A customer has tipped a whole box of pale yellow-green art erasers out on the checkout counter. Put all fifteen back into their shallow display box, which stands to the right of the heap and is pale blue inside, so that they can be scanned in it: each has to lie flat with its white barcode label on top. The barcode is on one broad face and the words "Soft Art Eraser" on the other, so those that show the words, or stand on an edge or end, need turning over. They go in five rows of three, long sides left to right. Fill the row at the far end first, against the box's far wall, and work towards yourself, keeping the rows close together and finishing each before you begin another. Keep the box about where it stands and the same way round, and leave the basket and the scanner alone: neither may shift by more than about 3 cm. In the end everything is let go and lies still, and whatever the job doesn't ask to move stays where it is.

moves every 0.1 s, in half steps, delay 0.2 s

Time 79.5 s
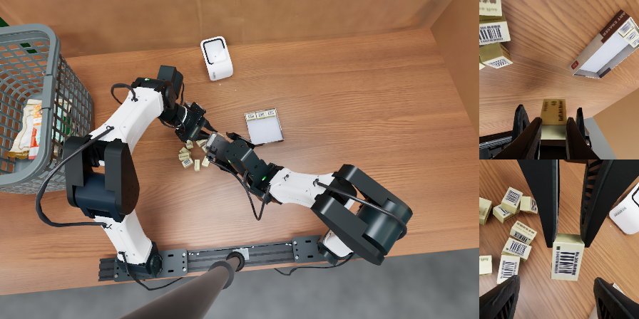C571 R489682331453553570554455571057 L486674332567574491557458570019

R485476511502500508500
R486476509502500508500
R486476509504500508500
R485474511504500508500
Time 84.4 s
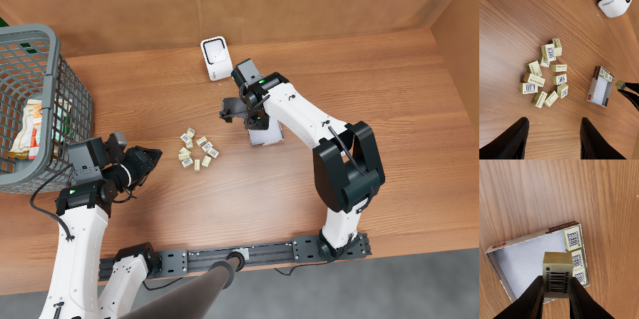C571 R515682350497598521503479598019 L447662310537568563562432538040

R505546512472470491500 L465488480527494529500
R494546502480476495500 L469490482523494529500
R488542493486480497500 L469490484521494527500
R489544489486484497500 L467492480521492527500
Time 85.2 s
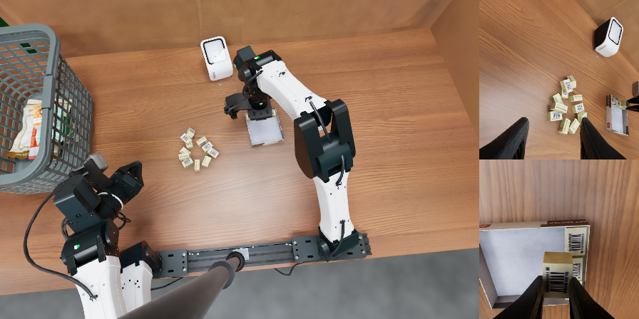C571 R517689354501600505486495599019 L437659303514556582573439529040

R497528488490494498500 L483490489517496525500
R497528490490494498500 L484492491513498521500
R497524490492494498500 L484490493513498523500
R496514494494496498500 L486488495513500525500
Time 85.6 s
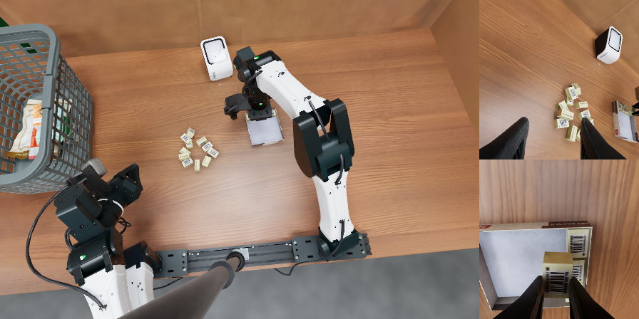C571 R517691354501600503485497599019 L434659302507551586577443527040

R496504498 L490490498511500521500
R494500500 L492492498507500514500
R496500498 L494494498503500510500
L496494498503500510500
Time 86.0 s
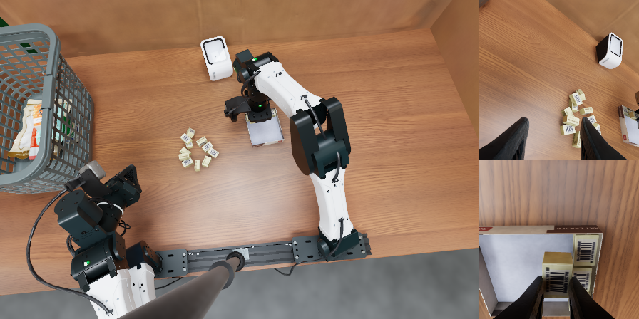C571 R517692353502600501484499599019 L433658301504548588581447525040

L496494498503502510500
L496494498504502508500
L498496500504502506500
hold
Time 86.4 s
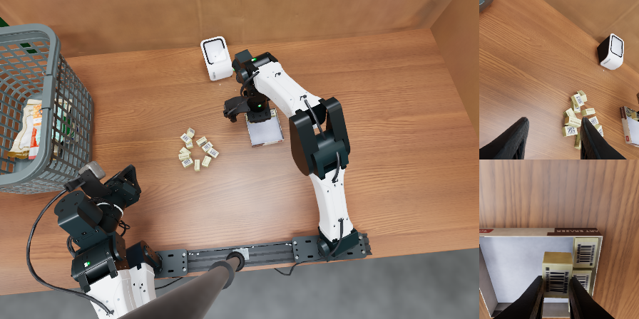C571 R516692353502600501483499599019 L432658301502547588582449525040

hold
hold
hold
R498510500500496500500
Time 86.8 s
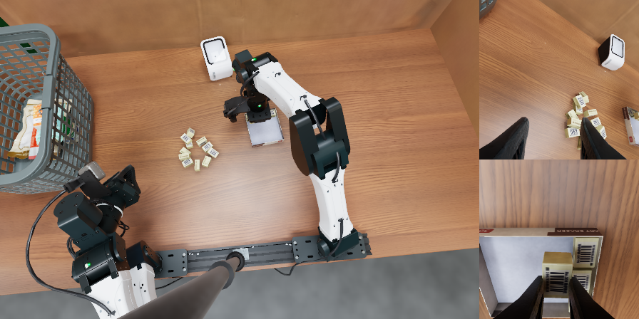C571 R516692353502600501483500599019 L432658301502547588583450525040

R496518500498494500500
R496518496498494498500
R498522496496496498500
R500518496
R502520496496498498500
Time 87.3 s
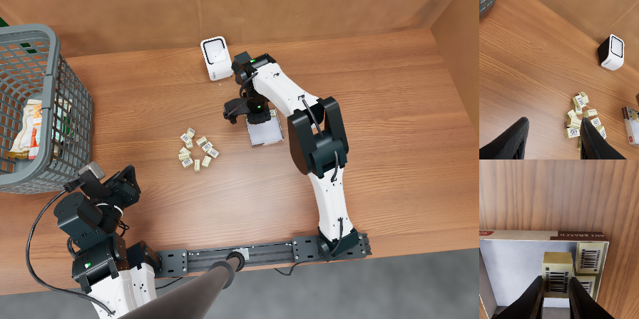C571 R516694352503600499482501598019 L432658301502546589583450524040

R502516498
R502512498
R502506500
hold
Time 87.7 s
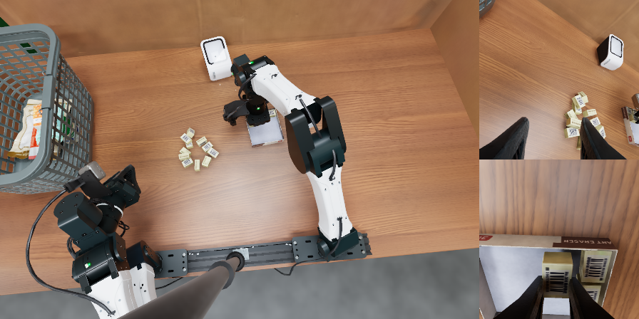C571 R516697352504600497481504598019 L432658301502546589583450524040

hold
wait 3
R496500506504500502500
R492500510506498502500
R492500510506498502500
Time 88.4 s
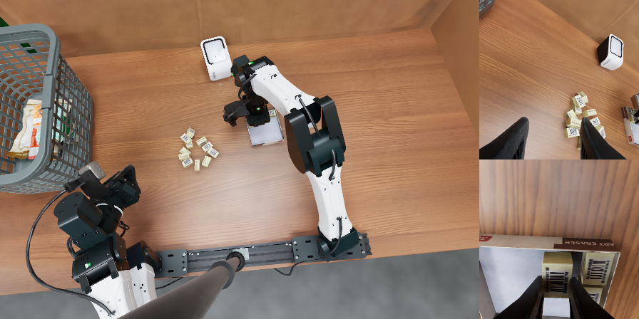C571 R516697352503600498481503598019 L432658301502546589583450524040

R494500504
hold
hold
hold
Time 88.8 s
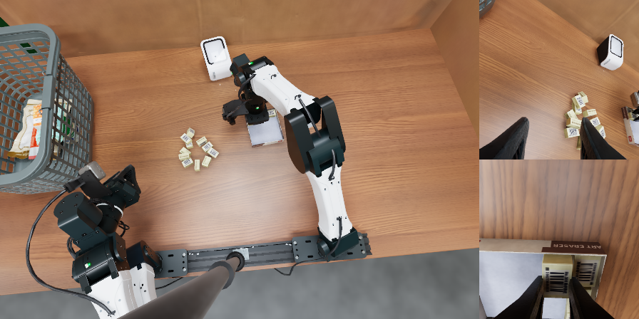C571 R515697354502600500480500598019 L432658301502546589583450524040

hold
hold
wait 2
R502500498500500500514 L504496500500504508500
R502502498500500500508 L508494498499508516500
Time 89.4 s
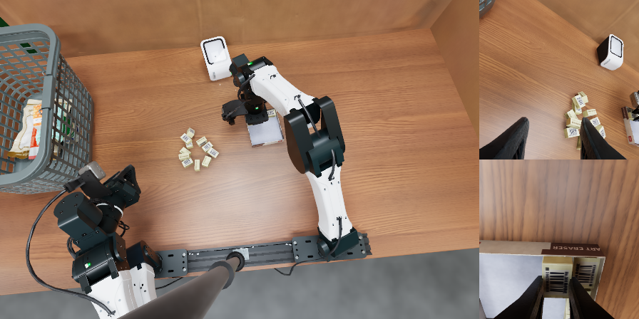C571 R515697354502600501480500598019 L432658301502546589583450524040

R498470506504500502500 L506496498497510526500
R493440516510500504500 L500496500496512534500
R489418525516500509500 L494498500496510538500
R485404525520508509507 L492496500496512544500
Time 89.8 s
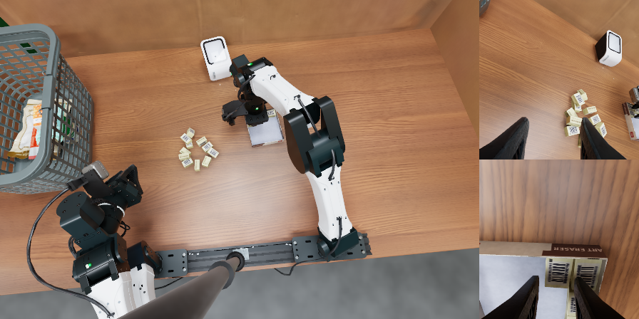C571 R515697353502600500480501598027 L434658301504547588587456520040

R487398515518518509507 L492496500496514550500
R474424495516530509500 L490496498495516556500
R461456478515542511500 L488494497495516558500
R446474457513546511500 L484492497496512550500
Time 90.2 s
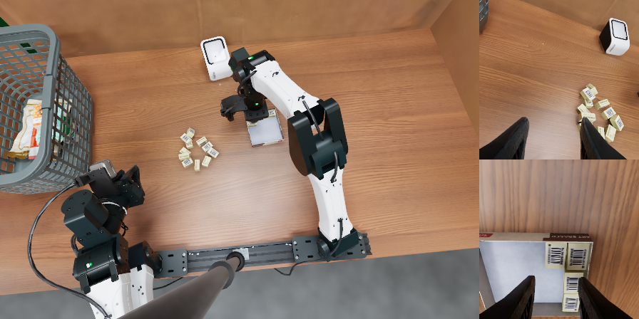C571 R513688354500600504484496599033 L434659301501549587596474513040

R438482449509546510500 L482490497496508542500
R450478461509540510500 L484488497496504532500
R450474465511540513500 L490486498497504522500
R448470465511542515500 L492486500499502516500
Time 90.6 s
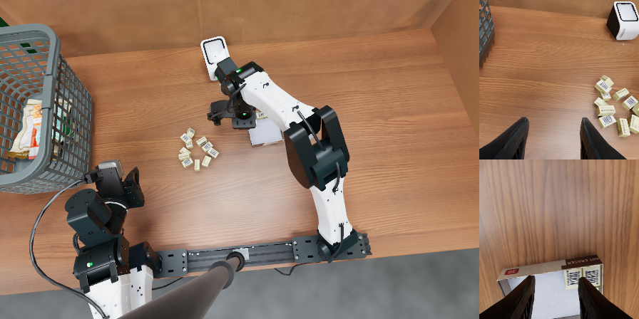C571 R503689346497600508500492600033 L433660301496550586599493509040

R453470470509538512500 L494482500501500512500
R448474465509538512500 L494482500501500510500
R446478465509540514500 L496482500502500508500
R452478468507536514500 L496484500
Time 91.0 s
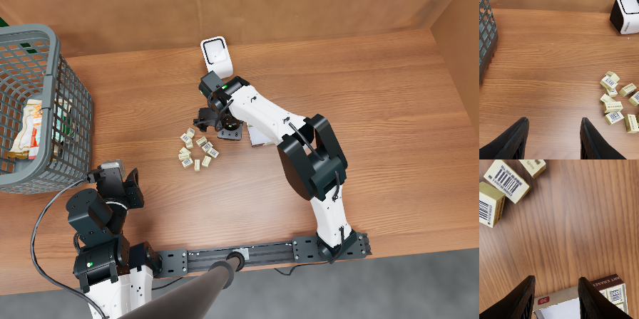C571 R494689339493599512515489598033 L432660301495551586600497508040

R457478472505536512500 L498488500
R467478482507534512500 L500494500
R471480487507532512500
R477480487505528510500
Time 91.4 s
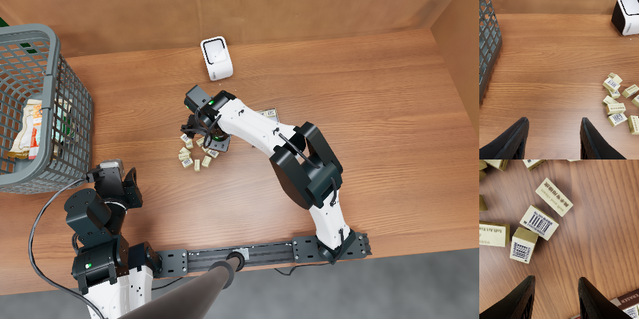C571 R485690333490598514529489595033 L432658301493550586600500508040

R480478491505524510500
R486476497508520508500
R490478500508522508500
R492480504507526510500
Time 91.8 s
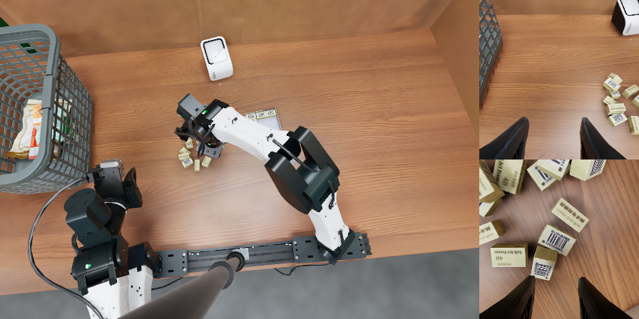C571 R481691329488598515537490592033 L432658301493550586600500508040

R492482504507530512500
R494484504505532512500
R496480504506526508500
R498476506506522508500
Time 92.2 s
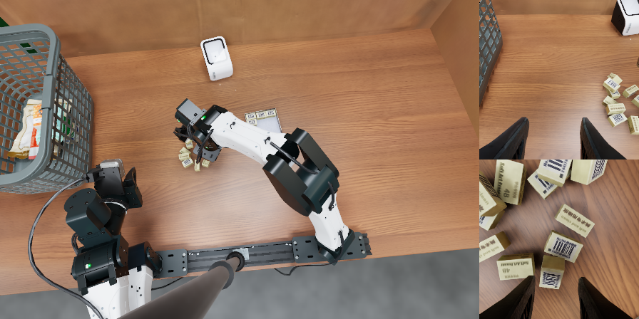C571 R480693328486598517547491588033 L432658301493550586600500508040

R498474510508520508500
R500474510508516508500
R500470510508512506500
R500470510506508504500
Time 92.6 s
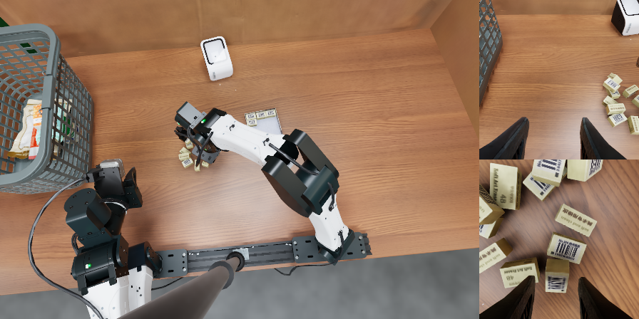C571 R479694328486597518554493584033 L432658301493550586600500508040

R500470510508506504500
R500470510508506504500
R500472508506504504500
R500484506
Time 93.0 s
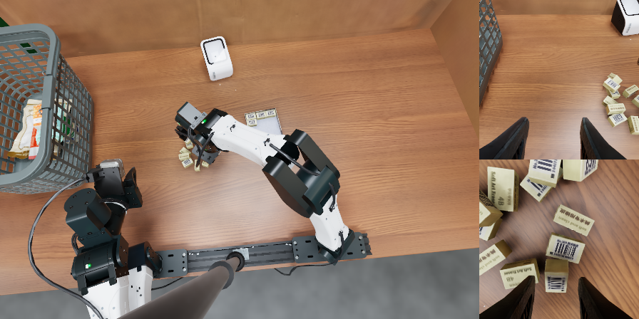C571 R479692328485597519556492583033 L432658301493550586600500508040

R500496504
hold
hold
R500514500498502498500
